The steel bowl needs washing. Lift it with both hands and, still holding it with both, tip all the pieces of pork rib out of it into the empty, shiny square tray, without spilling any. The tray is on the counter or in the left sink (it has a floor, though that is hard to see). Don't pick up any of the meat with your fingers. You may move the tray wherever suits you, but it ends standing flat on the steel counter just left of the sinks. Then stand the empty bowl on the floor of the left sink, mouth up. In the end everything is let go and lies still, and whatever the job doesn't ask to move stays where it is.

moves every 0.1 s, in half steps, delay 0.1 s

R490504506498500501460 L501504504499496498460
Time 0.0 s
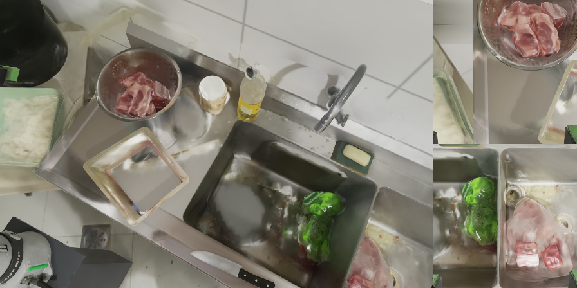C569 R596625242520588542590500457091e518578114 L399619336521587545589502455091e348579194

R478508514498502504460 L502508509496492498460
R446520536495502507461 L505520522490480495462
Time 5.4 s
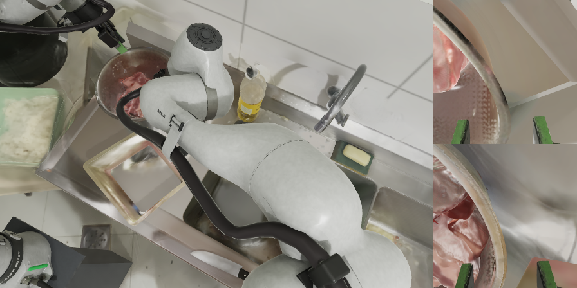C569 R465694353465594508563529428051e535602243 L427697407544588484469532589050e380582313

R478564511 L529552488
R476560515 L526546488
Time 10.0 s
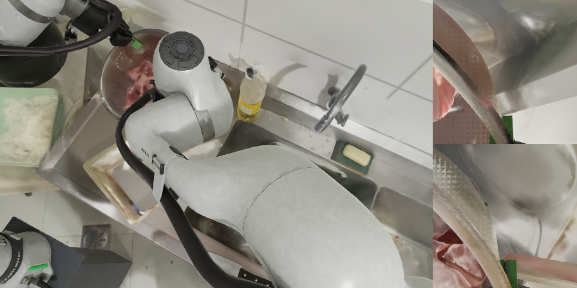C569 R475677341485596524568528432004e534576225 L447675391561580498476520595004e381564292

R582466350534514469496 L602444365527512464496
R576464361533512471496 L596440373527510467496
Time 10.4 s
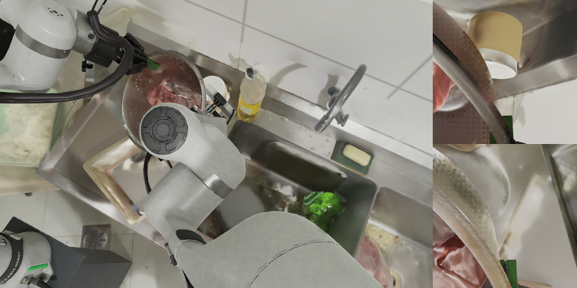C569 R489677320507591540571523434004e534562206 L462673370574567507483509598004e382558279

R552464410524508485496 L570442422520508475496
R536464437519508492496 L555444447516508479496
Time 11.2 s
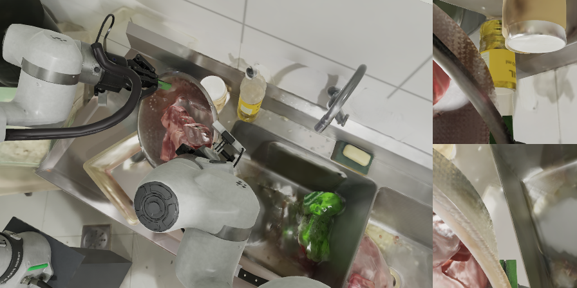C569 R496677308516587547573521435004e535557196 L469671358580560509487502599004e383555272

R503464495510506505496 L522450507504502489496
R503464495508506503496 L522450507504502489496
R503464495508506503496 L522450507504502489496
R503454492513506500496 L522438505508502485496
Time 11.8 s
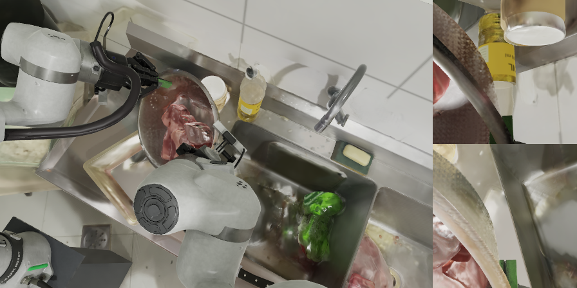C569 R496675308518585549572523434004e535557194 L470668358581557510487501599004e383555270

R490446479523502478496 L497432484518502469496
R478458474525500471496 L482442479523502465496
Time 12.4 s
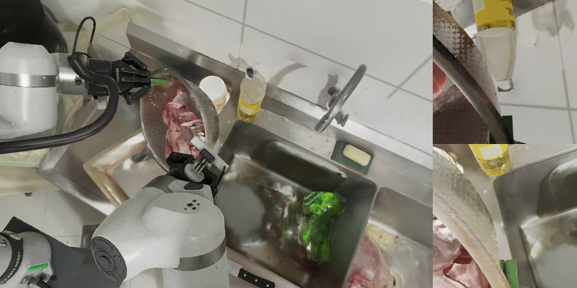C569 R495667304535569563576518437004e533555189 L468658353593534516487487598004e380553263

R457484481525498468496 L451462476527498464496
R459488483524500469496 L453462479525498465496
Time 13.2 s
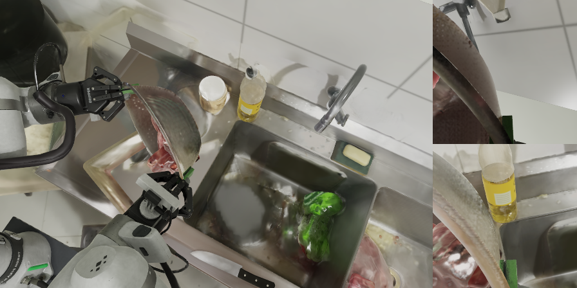C569 R486661297552536578581508442004e523558192 L455650342598497521479467592004e376553263

R459504483518502472496 L456482482518500466496
R457508481518502472496 L455490481517504467496
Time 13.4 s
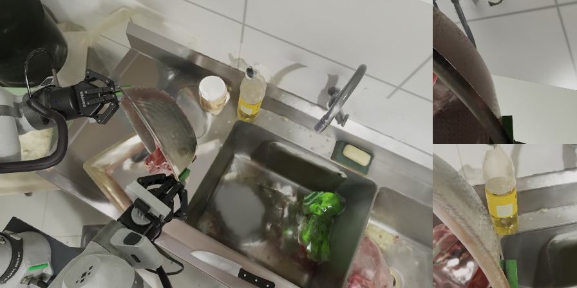C569 R484659296554527580581506442004e521560193 L452648340597489522476463590004e375553265

R456512480516502473496 L455494481517504467496
R457514481516502473496 L455498481517506467496
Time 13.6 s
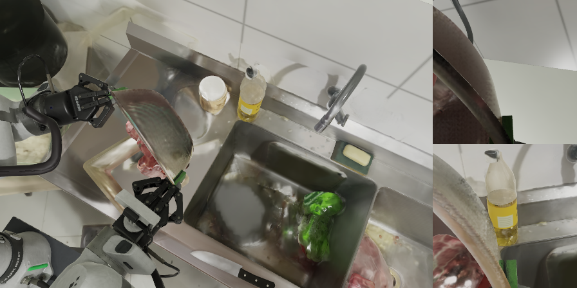C569 R482658294556519581582504443004e517562195 L449647338596481521473460588004e374554269

R457516481515502471496 L455500481515506466496
R459518480515504471496 L456506480515506466496
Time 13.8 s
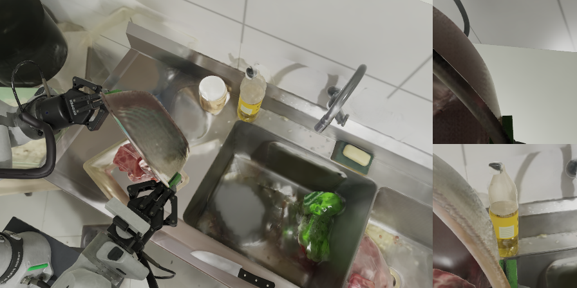C569 R479657293557511582582501443004e513564197 L445646336594473520470457585004e373555274

R460526479515504471496 L458512478514506467496
R462532480513504473496 L459520480512506468496
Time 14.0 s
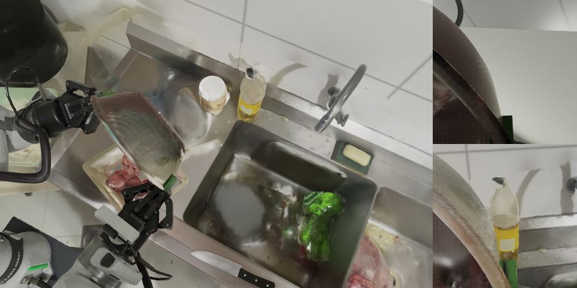C569 R478656292557504582582499443004e511566198 L443645334593467518468455583004e371557279

R463538482515504474496 L460526481514508470496
R467540483512504477496 L464528483511508472496
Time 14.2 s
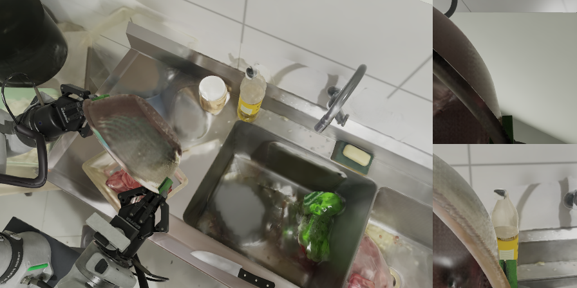C569 R476656290557496582582497443004e507569199 L440644332590460517464453581004e370559285

R471540485510504478496 L467528486509508474496
R477538488505504485496 L475526490506508479496
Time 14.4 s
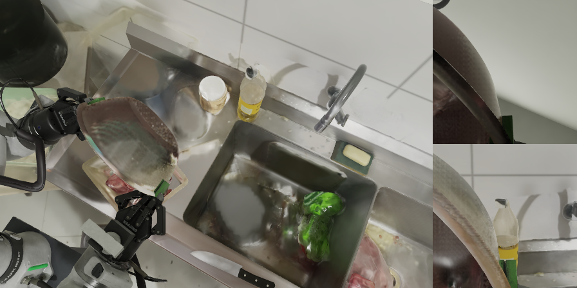C569 R474656289557490582582495442004e503572201 L438645331588455515462452579004e368563291

R481536490502504487496 L481524493501508483496
R485532492499504493496 L486520496500508487496
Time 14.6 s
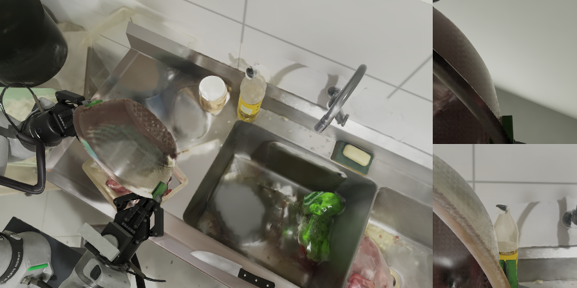C569 R473657289557485581581493442004e501574202 L436646330586451513460451578004e367565296

R489530494498502494496 L489514496498508491496
R490528495 L490512495496508493496
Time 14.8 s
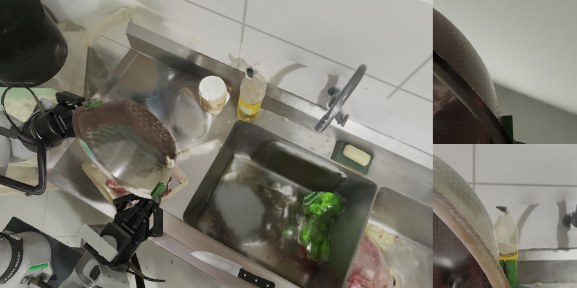C569 R472658288557484581581493442004e500575202 L436647330586450513460451577004e367567298

R492528494 L490510495496508493496
R492528494 L492510494496508493496
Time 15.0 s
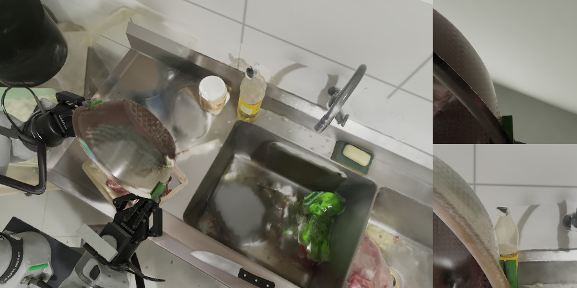C569 R472658289557483581581493442004e499576202 L436647330585450513460451577004e367567298

R493528492 L493510495496508493496
R496526495 L495510497496506493496
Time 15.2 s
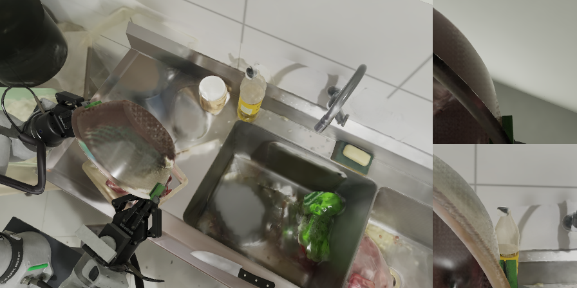C569 R471658288556483581581492442004e499576203 L435647330585449512460451578004e367568299

R500522497 L497506497496504495496
R502516499
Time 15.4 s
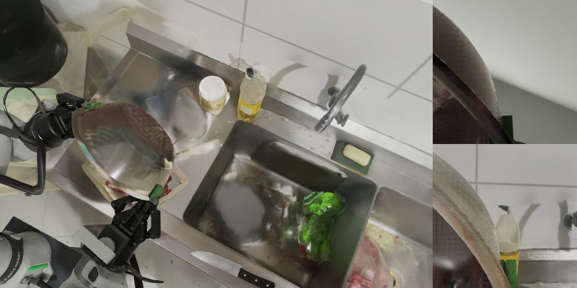C569 R471660288556483581581492442004e498577203 L435649330585448511461452579004e366570302

R504508499 L499492498
R504502499 L500488497
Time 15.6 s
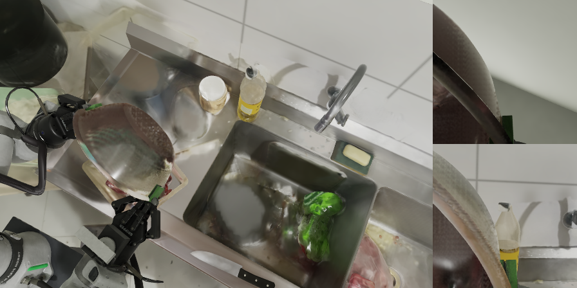C569 R470661288556483581581491442004e497578204 L435650330584447511461454580004e366571303

R506500498 L500488497
R506500498 L502490499
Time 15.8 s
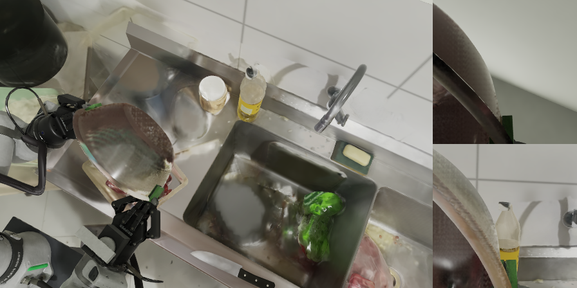C569 R470661288556483581581491442004e497578204 L435649330584447511460454580004e366572303

R506500498 L502492499
R506500498 L502492499
R507500499495504504496 L506490500500500506496
R511500501494504508496 L511490504497500508496
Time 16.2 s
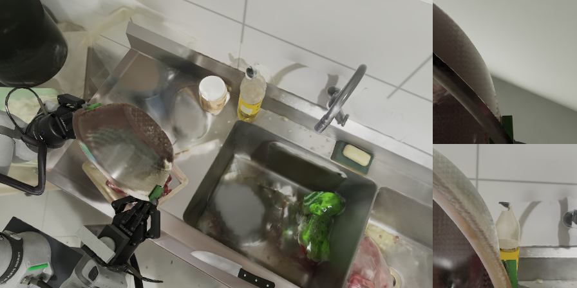C569 R470661288556483581581491442004e497578204 L435649330584447511461454579004e366571303

R517500504486504520496 L522488513489500520496
R522498507479504528496 L533488519481500530496
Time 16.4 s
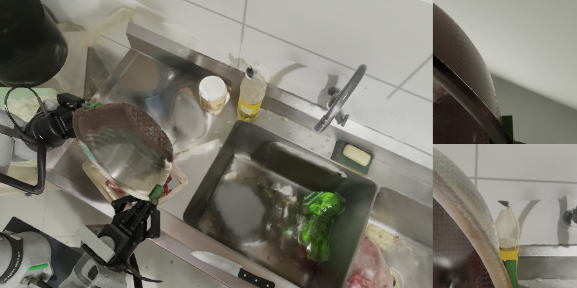C569 R470662288557486581580491441004e498578204 L435649330585448510462453580004e366569301

R530492514473504542496 L549484532471500543496
R537484516468502551496 L561476537466500553496
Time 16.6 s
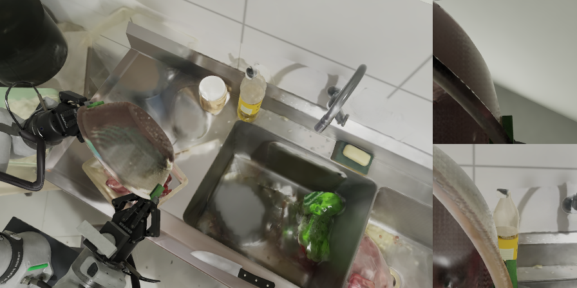C569 R471663290560496580580495440004e501575203 L438649333589456511467455583004e368565295

R540478516463502558496 L567474538461500559496
R542474512463500561496 L570472535460498564496
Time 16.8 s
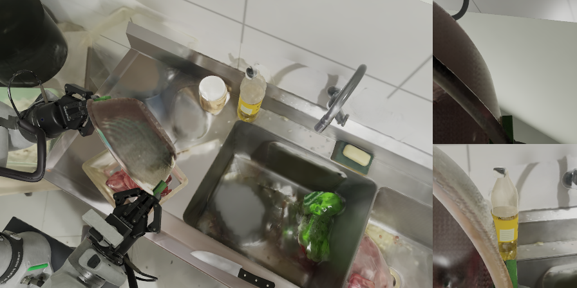C569 R472663291561508579579499439004e505571202 L441649336594467513473457586004e370560287

R539476509463500561496 L566478531460498564496
R538482507463500561496 L564488529461496562496
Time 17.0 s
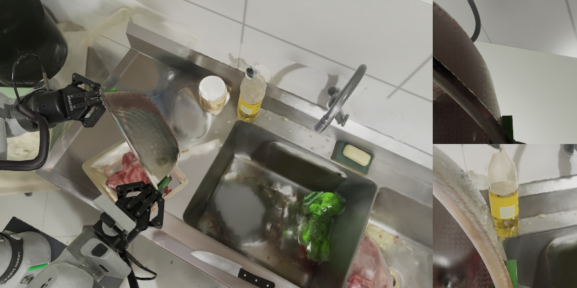C569 R475662293558530576578508438004e515564197 L447647340598489514483464592004e373554268

R538494507461500559496 L562506529461496562496
R538504510463500558496 L561520532460498561496
